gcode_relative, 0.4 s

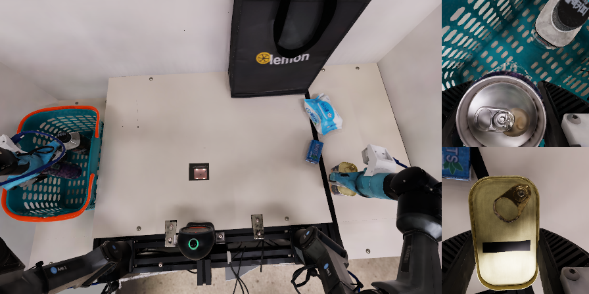R 163 -408 234, 16 -5 -99, -31 -95 -1, 53. L 275 500 204, 18 20 -96, 72 -70 -1, 57. Camera 112 -32 852, 29 -2 -96, -6 -100 0

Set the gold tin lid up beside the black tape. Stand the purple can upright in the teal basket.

T1 G91 G1 X-6.4 Y-50.3 Z-26.1 A0.2 B0.0 C-2.7 S11.9
T2 G91 G1 X-4.6 Y-0.3 Z-55.7 A-0.1 B0.1 C0.0 S16.2
